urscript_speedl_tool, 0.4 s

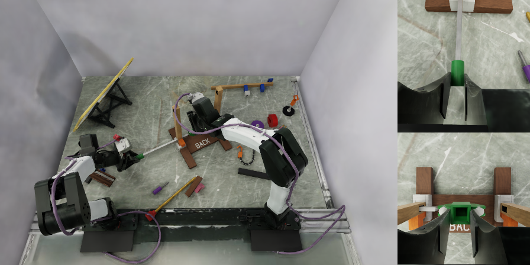R 6 866 551, -35 70 62, 87 0 49, 30. L -243 899 417, 80 41 43, 48 -1 -88, 20. Camera 963, 1 86 51, 100 -1 0

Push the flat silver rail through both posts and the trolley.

speedl(in_tool([0.003, 0.001, 0.000, 0.00, 0.01, 0.00]), a=5) # right
rq_move(255) # right
speedl(in_tool([0.001, -0.001, 0.007, 0.01, -0.03, -0.02]), a=5) # left
rq_move(255) # left
